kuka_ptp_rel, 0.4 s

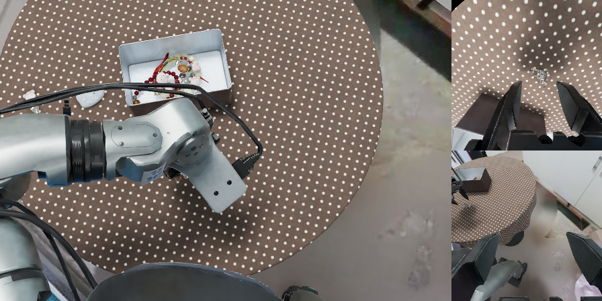R joints 20 -36 -72 -47 25 74 80, 156 -277 192, 75 35 -56, 36 -93 -10, 82. L joints -84 49 -89 -14 2 27 -69, 251 80 42, 0 0 -100, -74 67 0, 43. Camera 103 7 718, 25 4 -97, 16 -99 0

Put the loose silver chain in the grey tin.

L: PTP_REL {A1 0.21, A2 0.04, A3 0.13, A4 0.14, A5 0.17, A6 -0.20, A7 -0.07}
L: GRIP(43.3)
